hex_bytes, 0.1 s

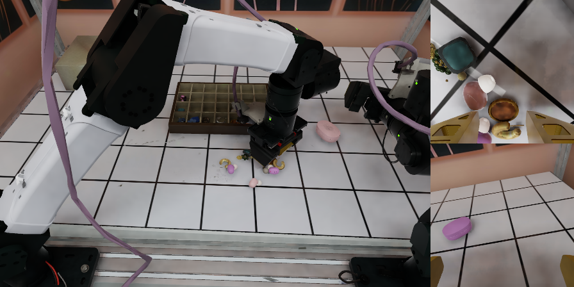R 358 367 501, 14 23 96, 98 11 -17, 93. L 119 447 392, 1 100 1, 77 -1 64, 32. Camera 468, 0 72 69, 100 1 0

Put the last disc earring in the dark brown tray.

800800800800800800000800800800800800800AAA
